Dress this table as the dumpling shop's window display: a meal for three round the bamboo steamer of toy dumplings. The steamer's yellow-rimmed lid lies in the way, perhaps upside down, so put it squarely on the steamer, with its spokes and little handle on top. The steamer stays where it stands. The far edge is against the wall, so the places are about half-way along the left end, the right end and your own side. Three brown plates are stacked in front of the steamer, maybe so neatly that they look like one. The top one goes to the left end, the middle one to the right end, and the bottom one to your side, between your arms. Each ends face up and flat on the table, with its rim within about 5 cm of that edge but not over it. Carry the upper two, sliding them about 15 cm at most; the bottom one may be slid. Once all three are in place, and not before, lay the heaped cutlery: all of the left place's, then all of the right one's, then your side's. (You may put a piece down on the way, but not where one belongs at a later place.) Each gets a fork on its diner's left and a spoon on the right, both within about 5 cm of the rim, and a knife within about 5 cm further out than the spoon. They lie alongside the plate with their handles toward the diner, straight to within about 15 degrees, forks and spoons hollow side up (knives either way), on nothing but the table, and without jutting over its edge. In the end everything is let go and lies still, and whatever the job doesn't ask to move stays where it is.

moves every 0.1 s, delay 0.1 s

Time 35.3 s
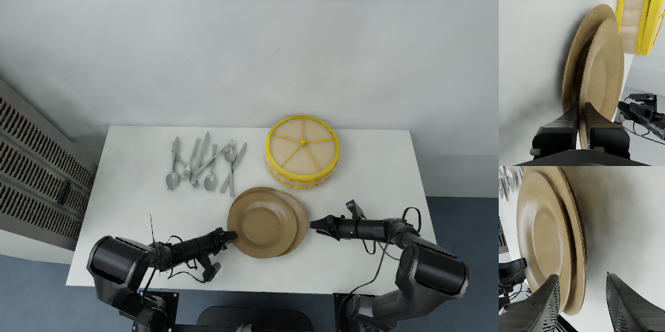C565 R546732305421558520556581483034 L482734301578551537542414530007

L503474500
L507470501
L511467501501501496494
L512466502501501495494
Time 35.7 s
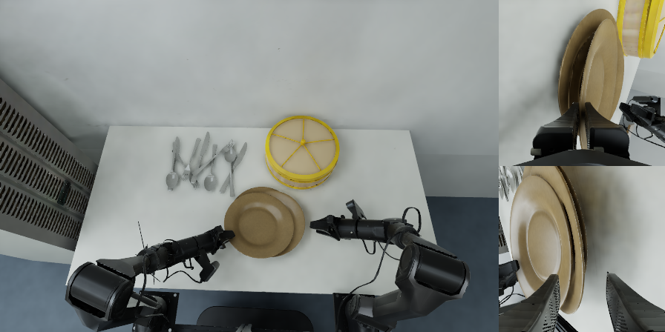C565 R546732305421558520556581483034 L480729301574556536547418532006

L513465502501501493495
L512465501501502493495
L511465499501502493496
L510464499501502492496
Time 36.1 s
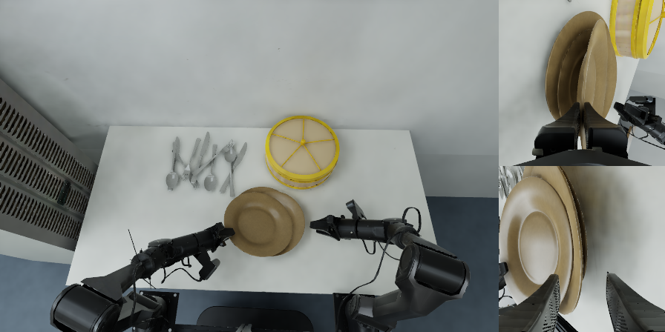C565 R546732305421558520556581483034 L481723301573558537548419532004

L509464498501502492497
L497463503503498491497
L486462507504494490497
L485463508505494489497
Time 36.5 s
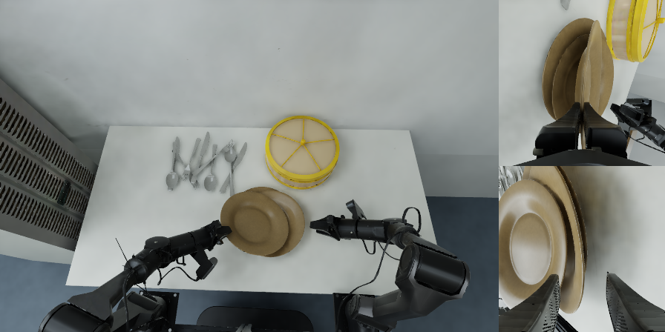C565 R546732305421558520556581483034 L476718303569559542547419534004

L482468505505493489497
L479471503505492489497
L476472502505491489497
L490475499504497490497
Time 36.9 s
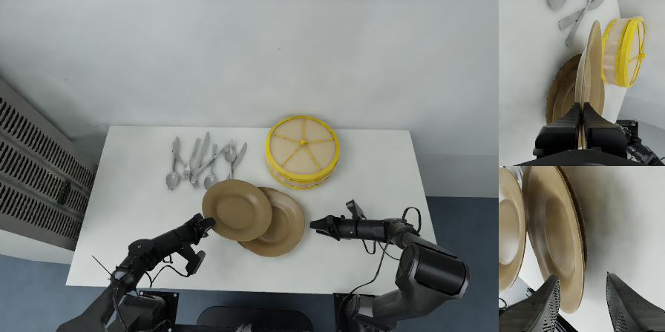C565 R546732305421558520556581483034 L463715308561556556540417539004

L490477499504497491497
L485477499505494491497
L480477500505492491497
L477478502505491491497
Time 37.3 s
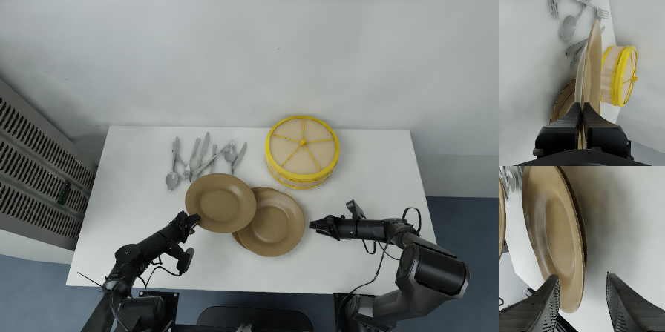C565 R546732305421558520556581483034 L452713310553554565534416542004

L477479503505491491497
L479480503506492492497
L479481504506492493497
L477481506506492493497
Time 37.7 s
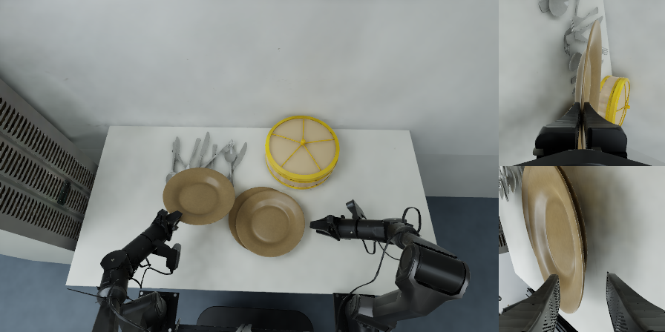C565 R546732305421558520556581483034 L438712312540553575525415547004

L475481507506492494497
L490481505506497494497
L489481507506498495497
L483481510506496495497
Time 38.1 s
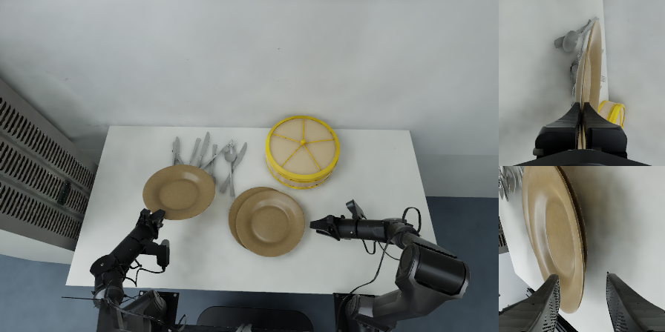C565 R546732305421558520556581483034 L427712313529553580518415550004

L474481513506493496497
L483481512507496496497
L481483511507496497497
L476485511506494497497
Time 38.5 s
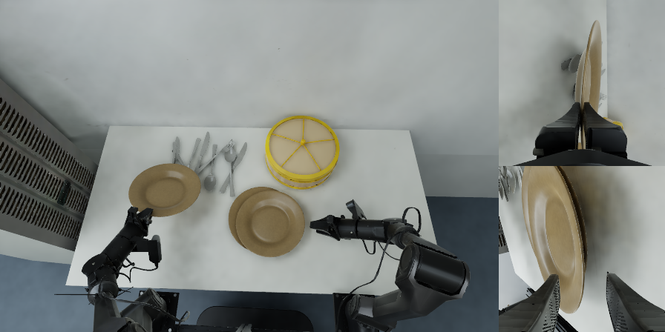C565 R546732305421558520556581483034 L416713315519555581512416554004

L469486512506492498497
L478484511506494498497
L478486509506494498497
L475489508506493498497
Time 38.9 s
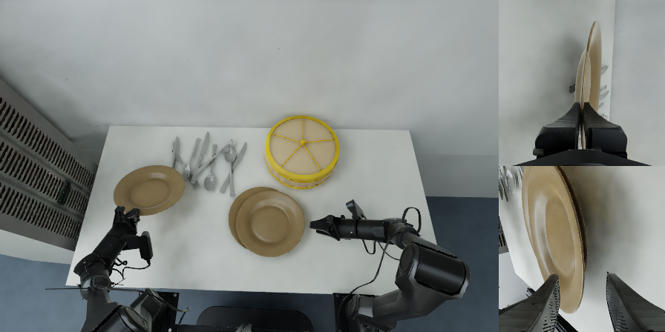C565 R546732305421558520556581483034 L405716315508558581506419558004

L469492507505491499497
L478488508506494499497
L478491506506494499497
L476494503505493499497
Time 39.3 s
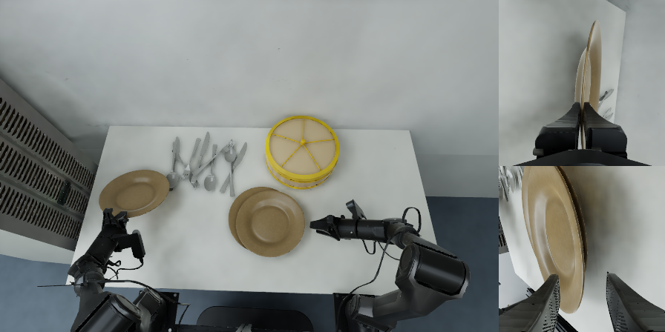C565 R546732305421558520556581483034 L394720314497562579499421562004

L477494504505494499497
L483495506506496499497
L490496508508498499497
L496497510509500499497
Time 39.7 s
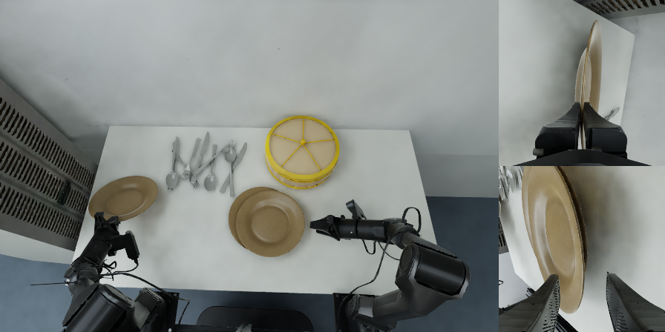C565 R546732305421558520556581483034 L386724312489564576494423564004

L501499509508501499497
L505502509507502498497
L506504508507502498497
L507505507506503498497
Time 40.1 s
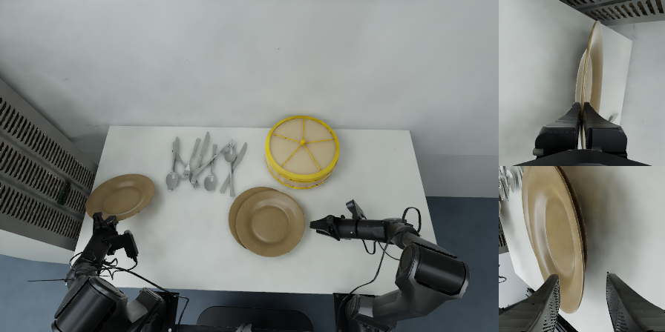C565 R546732305421558520556581483034 L385726313488562578494421561004

L508505506505503498497
L508504505505503498497
L509505504504502498497
L509507503504502498497
